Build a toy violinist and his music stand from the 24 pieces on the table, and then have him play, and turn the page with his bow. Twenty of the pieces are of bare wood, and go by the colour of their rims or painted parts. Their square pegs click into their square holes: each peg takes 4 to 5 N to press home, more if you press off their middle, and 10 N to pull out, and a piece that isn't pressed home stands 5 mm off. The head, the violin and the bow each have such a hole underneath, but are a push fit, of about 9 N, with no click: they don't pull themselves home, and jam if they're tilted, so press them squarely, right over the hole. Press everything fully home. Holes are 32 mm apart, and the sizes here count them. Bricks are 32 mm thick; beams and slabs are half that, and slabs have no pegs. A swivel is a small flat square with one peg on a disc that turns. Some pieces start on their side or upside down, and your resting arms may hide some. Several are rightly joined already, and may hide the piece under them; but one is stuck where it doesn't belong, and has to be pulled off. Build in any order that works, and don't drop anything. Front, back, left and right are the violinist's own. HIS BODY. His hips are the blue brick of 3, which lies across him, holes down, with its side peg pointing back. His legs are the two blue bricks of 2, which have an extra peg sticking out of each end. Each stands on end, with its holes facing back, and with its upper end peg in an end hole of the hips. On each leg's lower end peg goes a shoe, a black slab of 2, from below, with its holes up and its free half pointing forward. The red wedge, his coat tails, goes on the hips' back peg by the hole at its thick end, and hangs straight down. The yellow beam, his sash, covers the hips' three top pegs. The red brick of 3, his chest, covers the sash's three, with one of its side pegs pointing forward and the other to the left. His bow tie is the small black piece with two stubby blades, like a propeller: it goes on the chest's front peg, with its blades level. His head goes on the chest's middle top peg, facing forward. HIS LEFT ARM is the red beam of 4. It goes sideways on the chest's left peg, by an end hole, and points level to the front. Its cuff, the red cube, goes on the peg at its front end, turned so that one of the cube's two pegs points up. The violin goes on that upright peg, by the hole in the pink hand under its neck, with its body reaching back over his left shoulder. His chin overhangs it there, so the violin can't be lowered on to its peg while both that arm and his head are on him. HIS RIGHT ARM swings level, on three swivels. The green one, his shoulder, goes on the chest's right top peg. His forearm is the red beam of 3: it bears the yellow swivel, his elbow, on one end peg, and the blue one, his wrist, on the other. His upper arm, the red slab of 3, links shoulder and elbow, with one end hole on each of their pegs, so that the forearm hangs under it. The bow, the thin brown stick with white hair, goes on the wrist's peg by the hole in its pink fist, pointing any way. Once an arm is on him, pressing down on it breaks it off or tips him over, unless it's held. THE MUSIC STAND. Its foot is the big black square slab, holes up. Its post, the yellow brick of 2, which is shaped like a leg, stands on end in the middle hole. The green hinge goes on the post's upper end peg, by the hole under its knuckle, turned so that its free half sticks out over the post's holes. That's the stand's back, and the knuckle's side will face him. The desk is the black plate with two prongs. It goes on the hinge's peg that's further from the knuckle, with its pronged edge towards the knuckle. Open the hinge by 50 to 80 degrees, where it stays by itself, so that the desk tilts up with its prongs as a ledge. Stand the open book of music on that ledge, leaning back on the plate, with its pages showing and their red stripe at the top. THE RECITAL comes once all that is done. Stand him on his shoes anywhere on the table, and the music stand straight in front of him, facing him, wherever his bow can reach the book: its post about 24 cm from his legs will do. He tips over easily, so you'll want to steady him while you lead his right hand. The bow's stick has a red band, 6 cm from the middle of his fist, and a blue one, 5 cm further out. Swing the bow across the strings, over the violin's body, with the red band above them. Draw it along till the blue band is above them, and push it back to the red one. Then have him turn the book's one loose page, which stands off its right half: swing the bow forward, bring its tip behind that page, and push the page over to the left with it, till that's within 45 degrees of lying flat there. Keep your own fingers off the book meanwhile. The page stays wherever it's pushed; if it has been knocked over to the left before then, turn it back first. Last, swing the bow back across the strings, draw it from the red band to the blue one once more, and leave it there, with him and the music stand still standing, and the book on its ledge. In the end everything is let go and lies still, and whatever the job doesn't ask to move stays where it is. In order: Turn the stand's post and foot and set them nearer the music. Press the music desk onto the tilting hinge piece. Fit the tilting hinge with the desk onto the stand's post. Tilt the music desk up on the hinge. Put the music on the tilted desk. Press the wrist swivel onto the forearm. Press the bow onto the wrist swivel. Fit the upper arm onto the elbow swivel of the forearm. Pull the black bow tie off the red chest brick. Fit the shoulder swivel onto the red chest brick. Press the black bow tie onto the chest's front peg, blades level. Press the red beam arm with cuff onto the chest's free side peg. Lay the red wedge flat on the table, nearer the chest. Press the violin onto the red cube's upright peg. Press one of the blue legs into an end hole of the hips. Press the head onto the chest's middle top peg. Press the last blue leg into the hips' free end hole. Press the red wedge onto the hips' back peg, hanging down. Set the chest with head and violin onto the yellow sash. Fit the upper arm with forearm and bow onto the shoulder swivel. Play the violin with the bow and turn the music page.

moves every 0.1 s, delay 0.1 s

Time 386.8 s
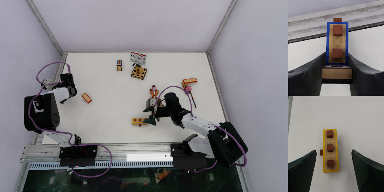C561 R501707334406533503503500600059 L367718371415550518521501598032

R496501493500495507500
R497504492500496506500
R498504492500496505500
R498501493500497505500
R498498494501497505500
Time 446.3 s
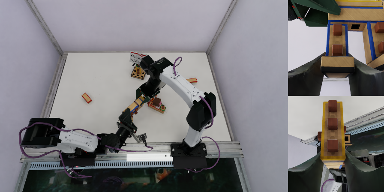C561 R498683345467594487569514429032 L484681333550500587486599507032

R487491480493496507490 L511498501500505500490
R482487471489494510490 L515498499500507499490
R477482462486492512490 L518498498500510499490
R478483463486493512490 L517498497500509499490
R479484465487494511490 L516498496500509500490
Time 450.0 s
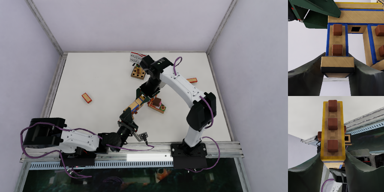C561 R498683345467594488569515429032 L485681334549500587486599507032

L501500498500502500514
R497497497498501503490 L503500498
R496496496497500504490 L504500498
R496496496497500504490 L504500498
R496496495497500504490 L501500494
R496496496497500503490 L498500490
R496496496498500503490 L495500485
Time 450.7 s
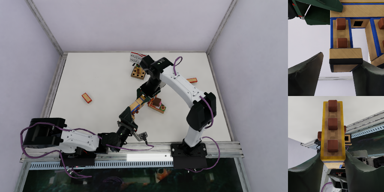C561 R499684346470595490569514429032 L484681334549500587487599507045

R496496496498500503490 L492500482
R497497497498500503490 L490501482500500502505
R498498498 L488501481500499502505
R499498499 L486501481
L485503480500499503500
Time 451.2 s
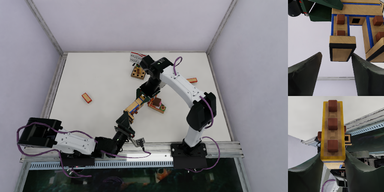C561 R498683346468594488569515429032 L482680327551499586489599507049

L483502480500499504500
L481500481501498504500
L479496487501498504500
L478493493501498505500
L478489504502498506500
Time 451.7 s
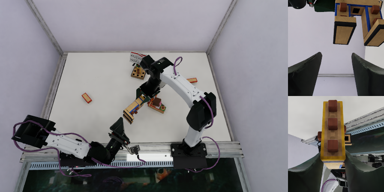C561 R498683346467594488569515429032 L476679319551499586492600506049

L479487510502498507500
L482490515503499509500
L485492518504500511500
L489495519503500511500
L494497516501502511500
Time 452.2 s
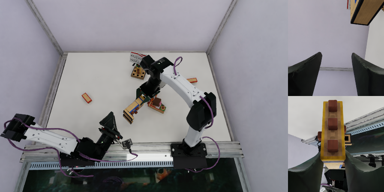C561 R498683346467594488569515429032 L466671324547498588496600504049

L498499513499502510500
L500498513496502508500
L500494514494501505500
L498493516492501503500
L496494518490500502538
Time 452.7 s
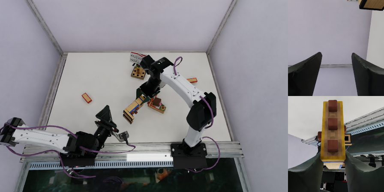C561 R498683346467594488569515429032 L461668331543502590493600501049

L494496519489499501538
L492497521486498500528
L490498523484498500500
L486500527480496498500
L483502529477495497500
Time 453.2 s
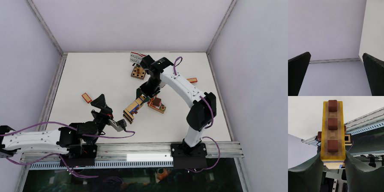C561 R498683346467594488569515429032 L456665340536512592497599488087

L481507529475495496500
L482511527473496495500
L484518524472496495500
L486520521471497494500
L486521519471496493500
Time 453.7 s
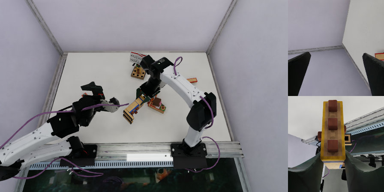C561 R498683346467594488569515429032 L444664354523533592511593464087

L486520517472496491500
L485522515472495490500
L485524514473495490500
L485525512473495490500
L484524511474494489500
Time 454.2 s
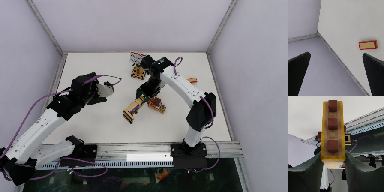C561 R498683346467594488569515429032 L434673363513559580525576440087

L485526510474494488500
L484528508474493488500
L484531506474493488500
L484532505474492488500
L484534504474492488500
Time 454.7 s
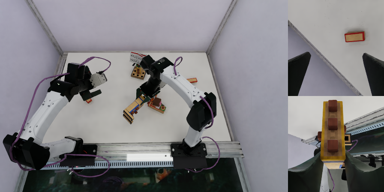C561 R498683346467594488569515429032 L423684370509578562542553426087

L484535503475491488500
L492524500481495490500
L493525498482495490500
L492526498482494490500
L493522499484494490500
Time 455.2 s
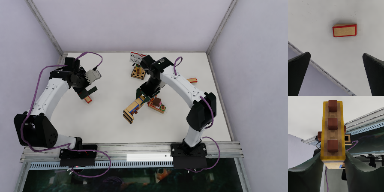C561 R498683346467594488569515429032 L415697372510590542555530422087

L491529498483493491500
L494528496484494491500
L495526497485494491500
L497519498487495492500
L500515497490497492500
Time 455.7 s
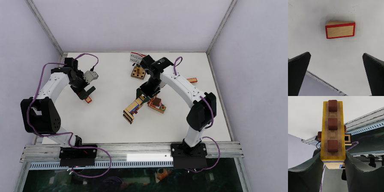C561 R498683346467594488569515429032 L409709373512596527564513424087

L503512497492498493500
L504511497494499493500
L504511497494499494500
L504510498495499494500
L504510497495499495500
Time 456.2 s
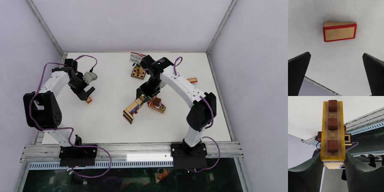C561 R498683346467594488569515429032 L408714373514597522566507425087

L504511497495499495500
L504512496495499495500
L504512495494499495500
L504510493494499495500
L505508492494499495500
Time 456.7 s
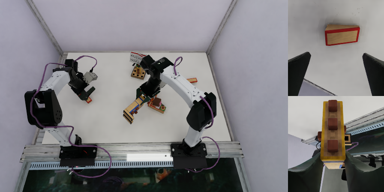C561 R498683346467594488569515429032 L408717374514597521567506426087

L505506492495499495500
L505505492495499495500
L506505492495500495500
L506505491495500495500
L505505491495500495500
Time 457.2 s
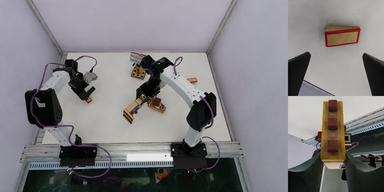C561 R498683346467594488569515429032 L408717375515597521567505426087

L504503492495500497500
L502502493496500498500
L502501495
L501499498
hold
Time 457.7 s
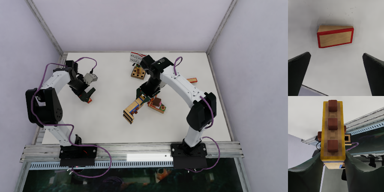C561 R498683346467594488569515429032 L409719372519597516568499426087

L500498501
L499498502
L499498502
L499498502
L499498502
L500498502
L500498502
L499498502
L501505504
L503512505502501500500
L504512505
L502518505
L503522502
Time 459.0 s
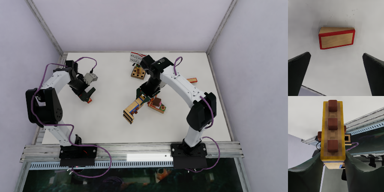C561 R498683346467594488569515429032 L409719373519597518568501426087

L503524501
L503520500
L503517501
L504515501
L504517500
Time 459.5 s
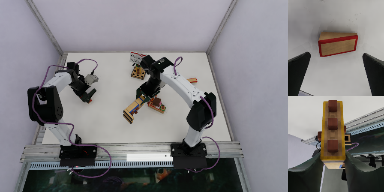C561 R498683346467594488569515429032 L409723374519597518568501426087

L504519499
L504519498
L504516498
L504512498
L504510499
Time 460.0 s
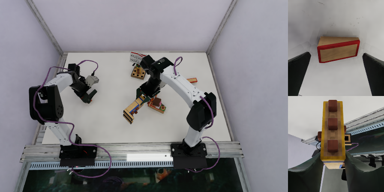C561 R498683346467594488569515429032 L409727374519597518568501427087

L504509498
L504509497
L503509497
L503508497
L501506498
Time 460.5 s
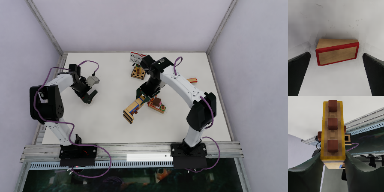C561 R498683346467594488569515429032 L410728374519597518568501426087

L501502500
hold
hold
hold
hold
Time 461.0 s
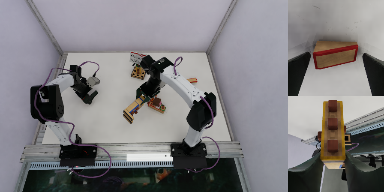C561 R498683346467594488569515429032 L410729374519597518567500426087

R505501505503500501490 L499501500500500500493
R510501510507499501490 L498502500500499500493
R513500515512498502490 L498502500500499500460
R513497520517496504490 L498502499500499500460
R510497521520494506490 L498502499500500500460
R508497522521493507490 L498502499500500500460
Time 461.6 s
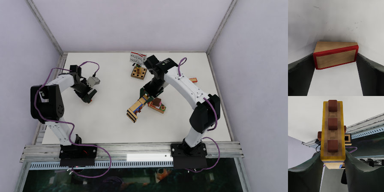C561 R503683348467594494569520430032 L410729374519597518568500426063

R504499522523492508490 L498502499500500500460
R501499523524491509490 L498502499500500500460
R498498522525490511490 L498502499
R495497523526490512490 L498502499
R491496522527489515490 L499497499
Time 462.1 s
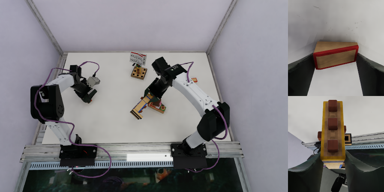C561 R508685351460591510572538442032 L410729374519597518568500426063

R487495521527487517490 L500492499
R482493519526485520490 L501485499
R478491518526484521490 L500479499
R474490516525482523490 L500472499
R472489513525481524490 L500464500
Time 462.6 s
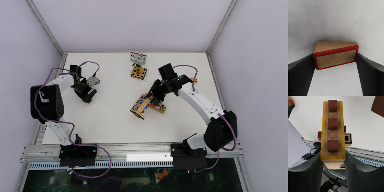C561 R507689353445581522571559461032 L410729374519597517568500426063

R470487511524480526490 L504451501
R470485509523480526490 L507439502504502500490
R474481509520484522490 L506446502504501500490
R475479508518485521490 L512446496505505498490
R476479507517485520490 L517449489504508497490
